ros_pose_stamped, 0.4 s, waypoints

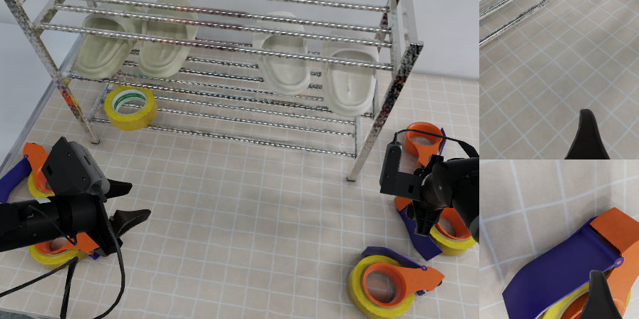R 401 -278 119, 36 -12 -92, 92 -10 38, 43. L 242 218 238, 59 -51 -63, -68 -74 -3, 51. Camera 13 2 768, 54 10 -84, 18 -98 0
right_pose: {position: {x: 0.4007, y: -0.2780, z: 0.1193}, orientation: {x: 0.736, y: 0.648, z: 0.100, w: 0.168}}
right_gripper: {position: 0.0433}
left_pose: {position: {x: 0.2422, y: 0.2178, z: 0.2381}, orientation: {x: 0.838, y: -0.332, z: 0.407, w: 0.145}}
left_gripper: {position: 0.0514}

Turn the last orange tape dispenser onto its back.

right_pose: {position: {x: 0.5013, y: -0.3028, z: 0.1263}, orientation: {x: 0.875, y: 0.422, z: 0.221, w: 0.088}}
right_gripper: {position: 0.0422}
left_pose: {position: {x: 0.2414, y: 0.2195, z: 0.2264}, orientation: {x: 0.846, y: -0.332, z: 0.391, w: 0.148}}
left_gripper: {position: 0.0504}
